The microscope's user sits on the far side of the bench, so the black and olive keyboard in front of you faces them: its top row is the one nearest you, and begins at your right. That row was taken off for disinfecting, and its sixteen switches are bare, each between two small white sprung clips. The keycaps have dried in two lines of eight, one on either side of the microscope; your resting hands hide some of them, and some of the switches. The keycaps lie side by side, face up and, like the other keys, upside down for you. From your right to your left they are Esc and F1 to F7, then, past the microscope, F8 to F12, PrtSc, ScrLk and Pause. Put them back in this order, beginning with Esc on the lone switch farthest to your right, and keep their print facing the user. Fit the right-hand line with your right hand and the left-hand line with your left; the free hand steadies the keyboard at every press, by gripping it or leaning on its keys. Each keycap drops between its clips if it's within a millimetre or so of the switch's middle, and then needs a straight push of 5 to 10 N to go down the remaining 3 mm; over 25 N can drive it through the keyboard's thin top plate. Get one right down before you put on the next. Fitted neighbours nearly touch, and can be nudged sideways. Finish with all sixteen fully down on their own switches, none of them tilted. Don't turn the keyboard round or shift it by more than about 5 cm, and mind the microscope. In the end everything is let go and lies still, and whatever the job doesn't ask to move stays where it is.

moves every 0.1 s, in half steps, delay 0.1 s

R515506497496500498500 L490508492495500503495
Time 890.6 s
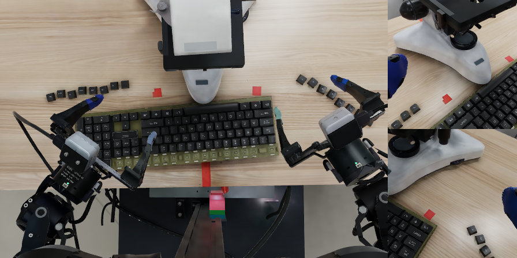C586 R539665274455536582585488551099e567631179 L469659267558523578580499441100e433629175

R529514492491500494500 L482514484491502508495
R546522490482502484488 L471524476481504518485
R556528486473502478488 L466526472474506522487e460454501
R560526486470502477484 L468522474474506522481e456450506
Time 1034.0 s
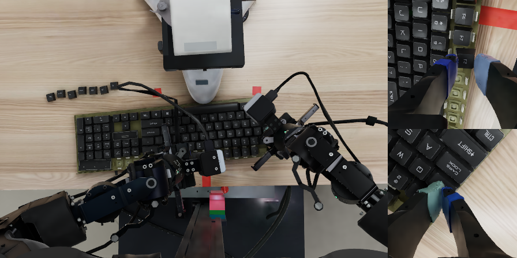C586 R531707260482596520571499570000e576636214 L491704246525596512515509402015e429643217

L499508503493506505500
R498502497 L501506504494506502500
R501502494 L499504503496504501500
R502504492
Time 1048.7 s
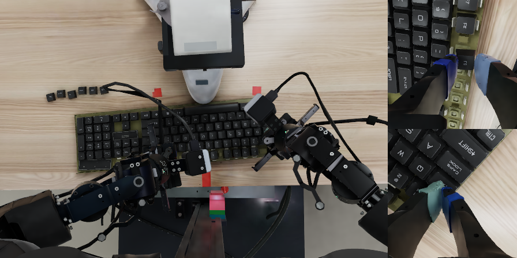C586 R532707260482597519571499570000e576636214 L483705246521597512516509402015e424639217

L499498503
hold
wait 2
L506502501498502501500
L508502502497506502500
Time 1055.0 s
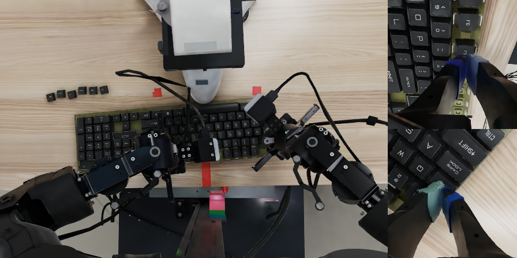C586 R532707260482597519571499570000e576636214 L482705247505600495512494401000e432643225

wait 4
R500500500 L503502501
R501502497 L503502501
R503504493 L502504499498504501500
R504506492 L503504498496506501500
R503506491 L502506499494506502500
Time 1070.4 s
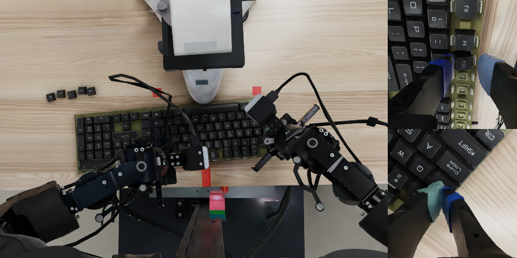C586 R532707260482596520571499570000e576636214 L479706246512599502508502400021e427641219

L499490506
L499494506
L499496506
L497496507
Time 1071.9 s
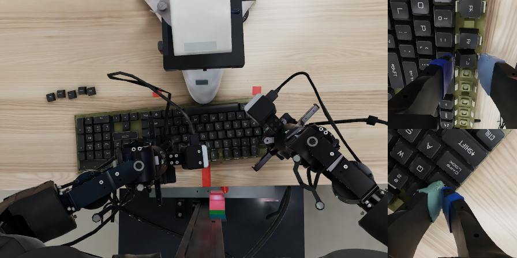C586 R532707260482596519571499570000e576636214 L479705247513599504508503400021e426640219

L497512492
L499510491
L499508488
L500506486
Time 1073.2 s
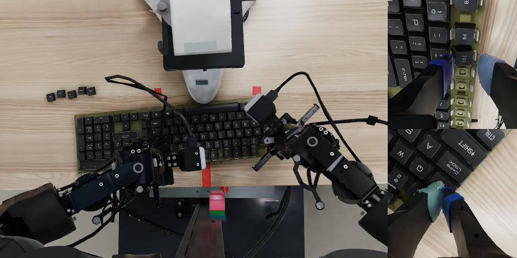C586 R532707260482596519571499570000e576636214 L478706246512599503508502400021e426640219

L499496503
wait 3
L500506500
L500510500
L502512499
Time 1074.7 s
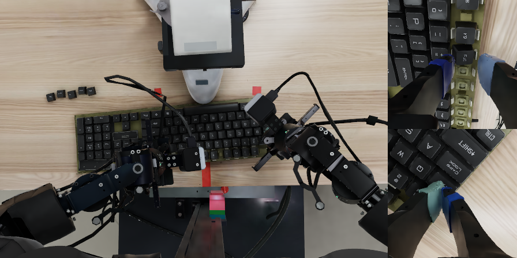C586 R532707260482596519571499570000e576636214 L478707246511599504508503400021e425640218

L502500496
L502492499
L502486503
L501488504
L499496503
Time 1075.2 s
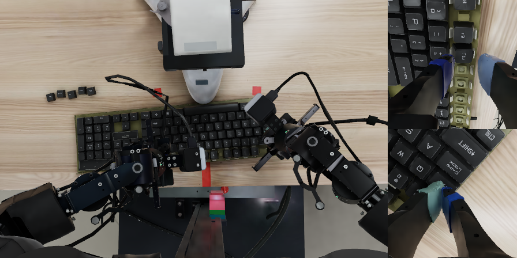C586 R532707260482596519571499570000e576636214 L478705246512599503508502400021e425640219

hold
hold
hold
R499500498 L498500501491496508479
R502502496 L498500501481492515479
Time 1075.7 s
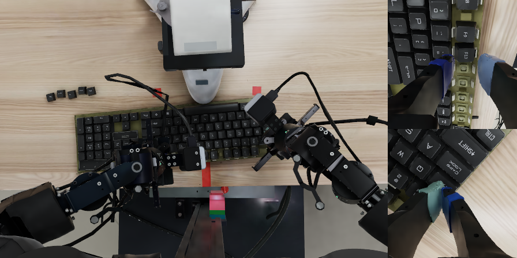C586 R532707260482596519571499570000e576636214 L477705246510599502508501400015e426640219

R503504493 L507500507485496510492
R503506491 L502504506493502505500
R502506489 L498508501495504503500
R504506488 L502508499494504502500
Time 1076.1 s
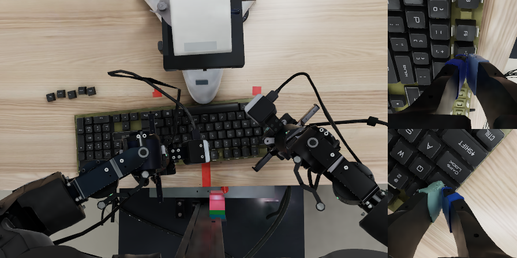C586 R532707260481596520571499570000e576636214 L478705246504600493509493401000e429642223

R504506488 L502508496496504501500e501496516
R502506489 L498508494e497494514
R502506489 L499510491
R504506488 L494510492
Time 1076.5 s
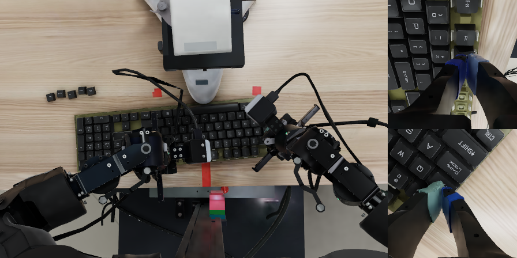C586 R532707260481596521571499570000e576636214 L478706246505600492507492401000e429641224

R504506488 L496510491
R502506489 L495512489
R502506489 L494510487
R504506488 L494510487
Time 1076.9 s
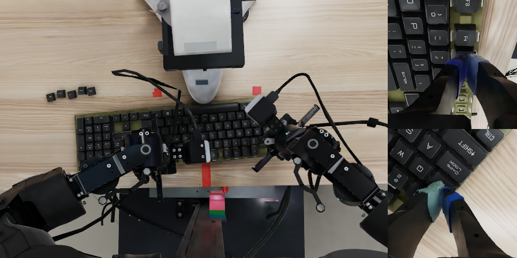C586 R532707260481596521571499570000e576636214 L478707246505600492507492401000e429641224

R504506488 L494508487
R502506489 L494508487
R500504493 L496506491
R499502496 L498504494
R500500500 L501502497
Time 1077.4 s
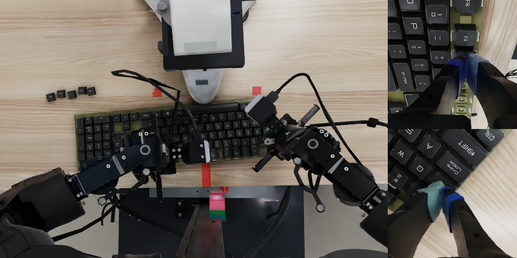C586 R532707260481596521571499570000e576636214 L478707246506600493507492401000e429641224

R499500503 L499502498
L499504498
L499504498
L499502498
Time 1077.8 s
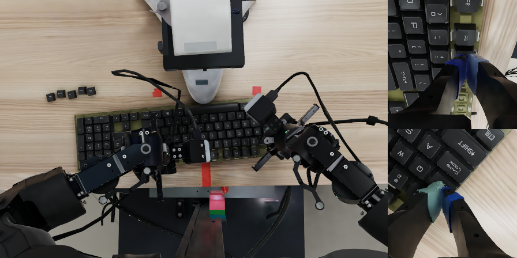C586 R532707260482596519571499570000e576636214 L478707246505600492508491401000e429641224

L498502497
L499504498
L499504498
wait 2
L498502497
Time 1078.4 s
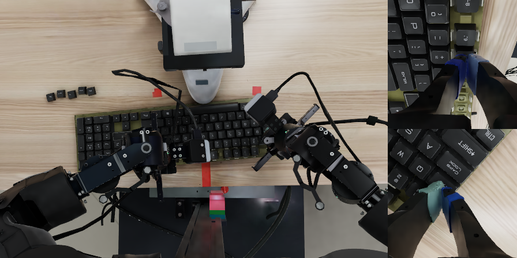C586 R532707260482596519571499570000e576636214 L478707246504600491507491401000e429641225

L497488499
L496474501
L478472517501498502526
L463474538506496498526
L445482554513494501519
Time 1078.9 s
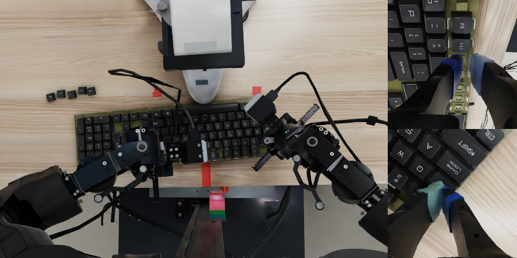C586 R532707260482596519571499570000e576636214 L473704248502600491509491401023e427639225

L445488554516492499500
L455492548514492500500
L452494550516492502500e476472504
L451496555514490500500e477472506
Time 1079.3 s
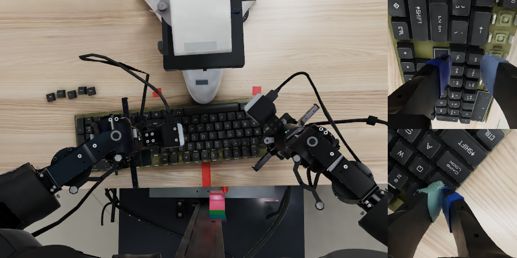C586 R532707260482596519571499570000e576636214 L465702255503600499512499401026e422635224

L441498555514490503500
L446500552514492503500
L447496558516492502500
L450496561516490502500
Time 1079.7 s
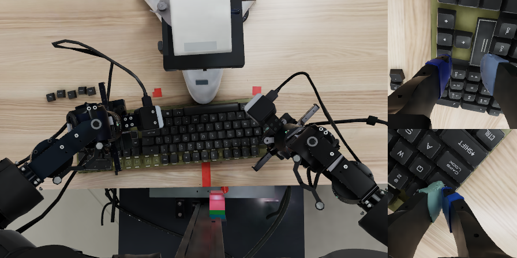C586 R532707260482596519571499570000e576636214 L455703265501600508517507402026e418631225

L449498564516490502500
L452500562516490502500
L455498558516490502500
L473496538510494500500
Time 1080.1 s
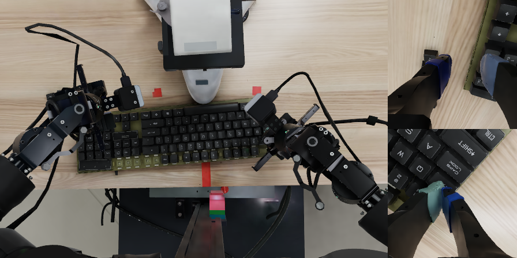C586 R532707260482596519571499570000e576636214 L445704276499599517523517404026e418629226

L480500531506496498500
L484504530
L483506531e502492521
L489504527e502492521
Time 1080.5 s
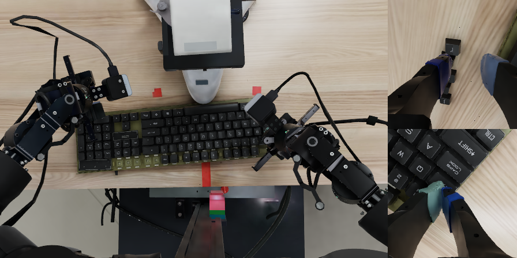C586 R532707260482596519571499570000e576636214 L440705281498598520525520405026e418629228

L491504518
L495504513
L500502510
L503506505500506500500
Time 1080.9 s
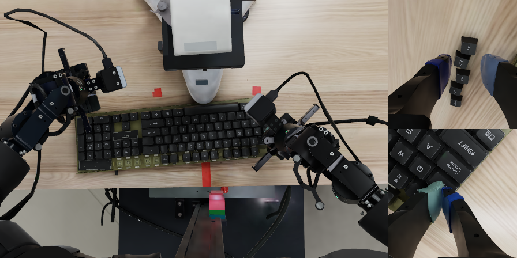C586 R532707260482596519571499570000e576636214 L437706285498598521526521406026e419628230

L504510502497512499500
L507514500496514498500
L504508502497510499500
L504504502
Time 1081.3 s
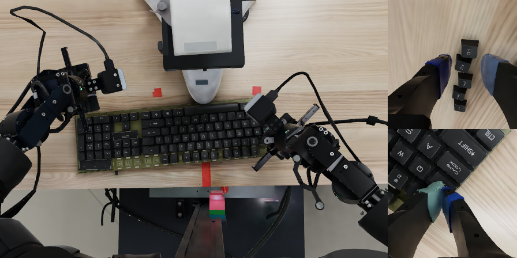C586 R532707260482596519571499570000e576636214 L437708285498598519519519404026e420629231

L507498503
L507498503
L507498503
L507498503
L506498501
L506498501
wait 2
L494510499497488499500
L489522495493478500500
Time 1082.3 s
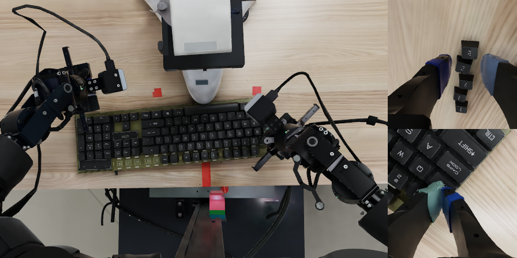C586 R532707260482596519571499570000e576636214 L438709285499598518520518404026e421629232

L489524495491488501500
L490520500494504502500
L494514499496508501500
L496508501496506501500
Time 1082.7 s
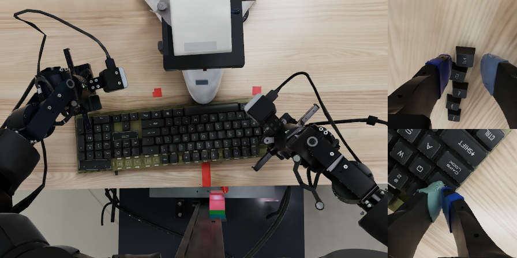C586 R532707260482596519571499570000e576636214 L437713284499599513522513403026e423631234

L497504499
hold
L497500499501500502485
L497502499501500502485
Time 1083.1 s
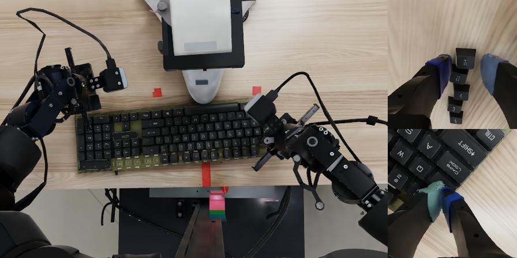C586 R532707260482596519571499570000e576636214 L437713285499599512521512403023e424631235

L498502497500500500491
hold
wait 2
L499486498500500500506
L499472498
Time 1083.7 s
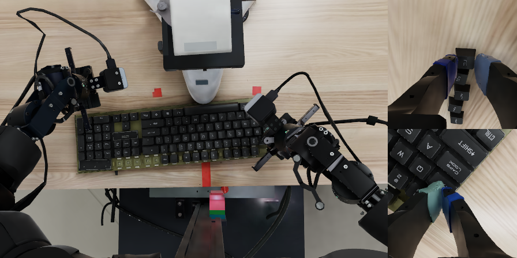C586 R532707260482596519571499570000e576636214 L437713285499599513520513403016e423631234

L508454490
L519444482503498498500
L535456466505500494500
L544474451505500494500
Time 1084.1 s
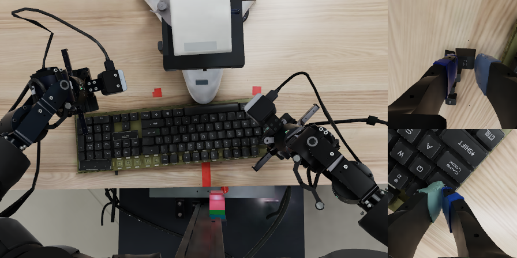C586 R532707260482596519571499570000e576636214 L438705281498599513521513403016e419628231

L544486451
L544488451504500495500
L544490451504500495500
L547494444502500496500
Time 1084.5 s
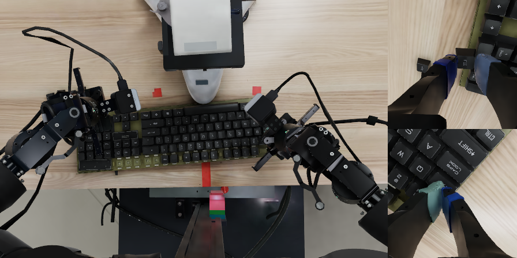C586 R532707260482596519571499570000e576636214 L447703271501599516522515404016e416626225

L550496446504500495500
L553498442
L551498443502500496500
L554498448
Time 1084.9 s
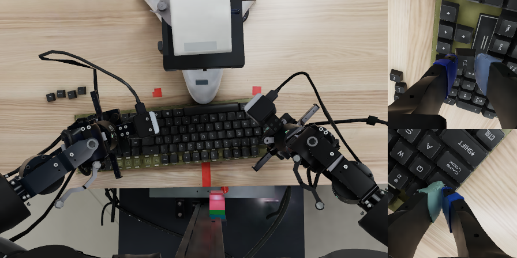C586 R532707260482596519571499570000e576636214 L456702261504598518524517404016e415627221

L559500448501502494500
L555500453501502494500
L534500467e511522478
L529500475e514522478
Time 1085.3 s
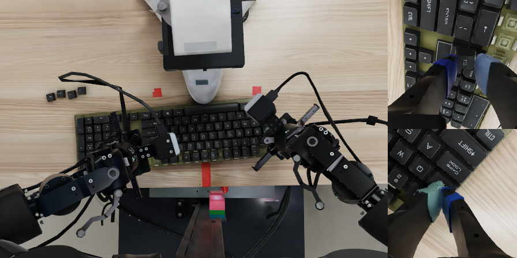C586 R532707260482596519571499570000e576636214 L466702252506598520523518404016e417631219

L526498482
L528496484
L521498485501500497500
L518500483
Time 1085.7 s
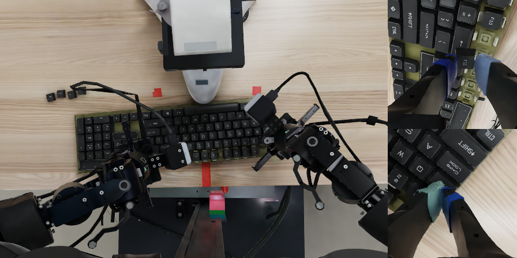C586 R532707260482596519571499570000e576636214 L471702249507598520524518405016e420635216

L514500485
L510504490494506502500e512514492
L505510494491510504500e513514498
L501512502488510503500
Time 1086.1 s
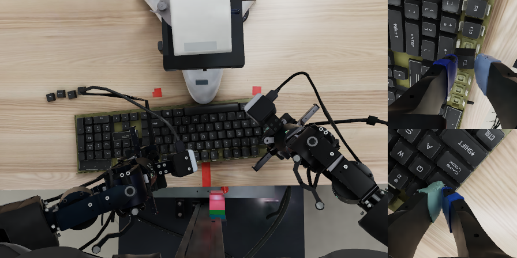C586 R532707260482596519571499570000e576636214 L474703246508598517520515403016e421636216

L493514505487510506500
L495506511496504505500
L497502509
L497500507
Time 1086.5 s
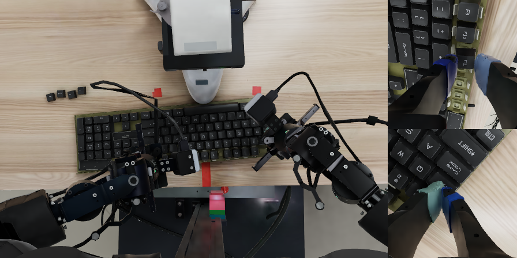C586 R532707260482596519571499570000e576636214 L474705245506599510514509401016e423638217

L496500505
L498500504
L498498504
L498500504
L499500506
L501498504
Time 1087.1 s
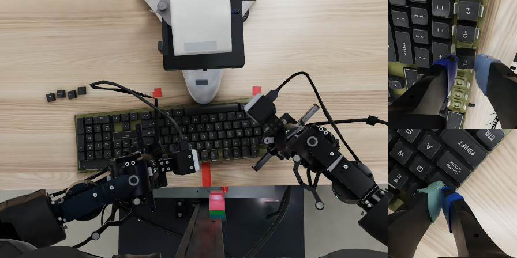C586 R532707260482596519571499570000e576636214 L473705245506599510514509401016e423638217

hold
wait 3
L502502499498504501500
L503502498497510502500
L503504498497508502500
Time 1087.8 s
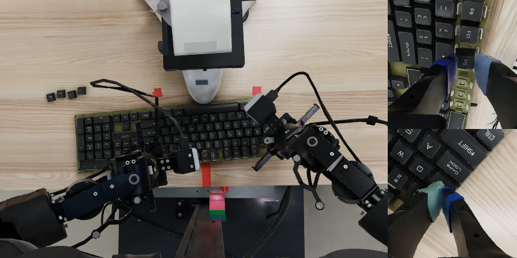C586 R532707260482596519571499570000e576636214 L474704246505599510512510401016e423638218

L499504496495504503500
L500508493492506503500
L500508493494506502500
R499500498 L500508493494506502500
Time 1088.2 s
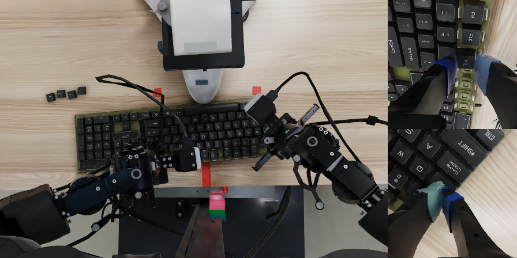C586 R532707260482596519571499570000e576636214 L474705247504600508509507401016e424639219

R502502496 L500506490494504502500
R503504493 L500506493496504501500
R503506491 L499508491494504502500
R502506489 L500508493496504501500e505506494
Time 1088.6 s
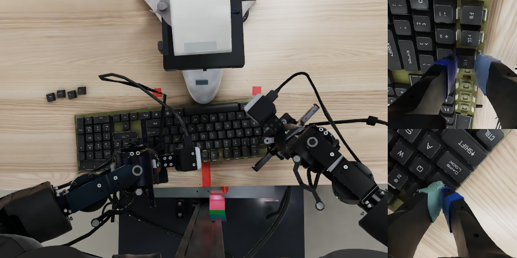C586 R532707260482596520571499570000e576636214 L474706247504600506508505400016e425639220

R504506488 L501506494e507506493
R504506488 L498506497
R502506489 L498506497
R502506489 L501504497498500501514
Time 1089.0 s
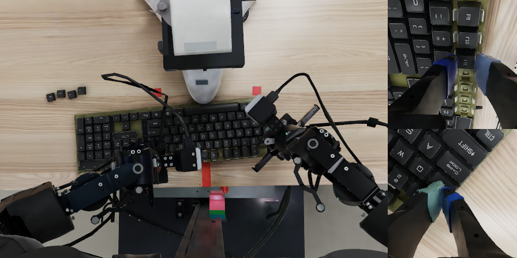C586 R532707260481596521571499570000e576636214 L474706246504600504506504400016e425640219

R502506489 L501504497498500501505
R504506488 L499502496
R504506488 L497502495
R502506489 L498502497
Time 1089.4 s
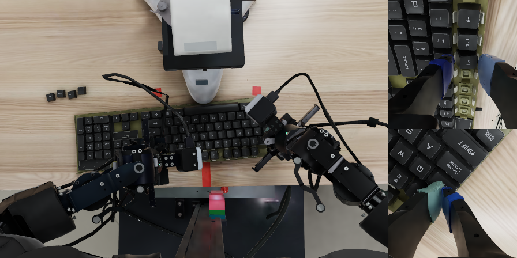C586 R532707260481596521571499570000e576636214 L474707246504600504506504400021e426640219

R502506489
R504506488
R502504492 L499496498
R499502496 L499492498
R499500498 L501488502
R499500503 L502484503
